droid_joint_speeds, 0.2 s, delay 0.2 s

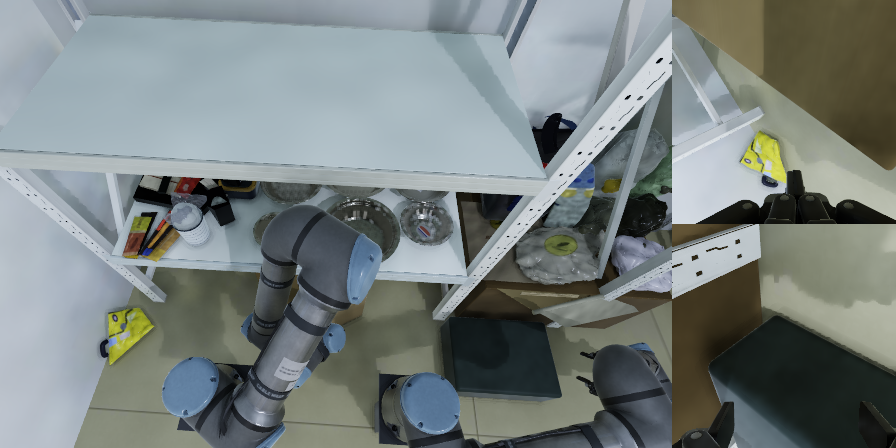R joints -166 -175 -48 -81 130 -11, 199 -903 -289, 52 56 -64, -78 1 -63, 87. L joints -123 -144 -150 6 139 -1, 229 186 -142, 24 75 -62, -55 -43 -72, 1. Camera -88 -47 1029, 52 2 -85, 6 -100 2

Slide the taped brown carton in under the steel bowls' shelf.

[0.00, 0.01, -0.02, 0.01, 0.00, 0.00, 0.00, 0.00, 0.00, 0.00, -0.01, 0.00, 0.00, 1.00]
